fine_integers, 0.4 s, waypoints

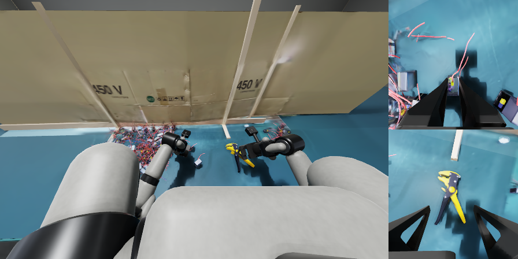R 412 -224 100, 48 14 -86, 28 -96 0, 90. L 459 119 21, 38 -16 -91, -39 -92 -1, 21. Base. Camera 64 58 616, 70 0 -71, 0 -100 0
41202,-22354,9952,-29327,-4230,-7923,8976,45898,11868,2093,29359,-6012,6308,2144,0,0,0

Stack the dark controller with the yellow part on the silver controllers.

41225,-22312,10021,-29291,-4172,-7799,8997,45007,11383,5840,29361,-5999,6331,1156,-16,-13,-11
